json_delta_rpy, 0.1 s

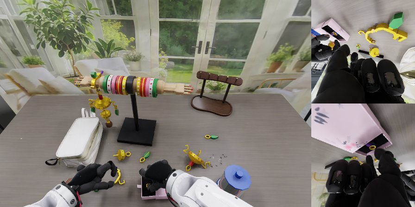R 338 19 52, -16 47 -87, -94 -33 0, 19, tips -15 -139 203, -4 -156 196, -10 -117 108, 4 -115 106, 15 -113 97. L 337 137 89, 4 -81 -59, 100 6 0, 14, tips -8 146 194, -1 154 180, -8 129 111, 4 125 96, 20 119 86. Camera 87 -21 690, 73 2 -68, 2 -100 -1

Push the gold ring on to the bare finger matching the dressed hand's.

{"right": {"position": {"x": 0.1, "y": 0.3, "z": -3.9}, "grip": 0.22}, "left": {"grip": 0.17}}
